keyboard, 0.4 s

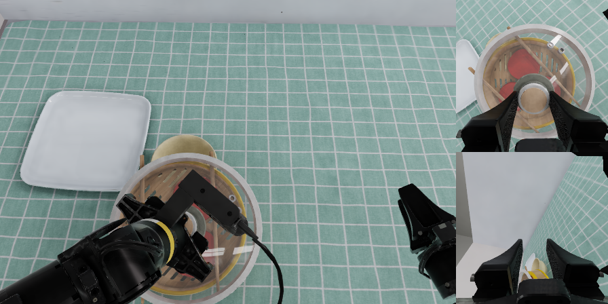R 255 480 188, -26 11 96, 36 93 -1, 37. L -70 521 162, 13 89 43, 77 19 -62, 48. Camera 683, 0 88 48, 100 0 0

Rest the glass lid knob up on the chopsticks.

R> d1 x1 L> x44
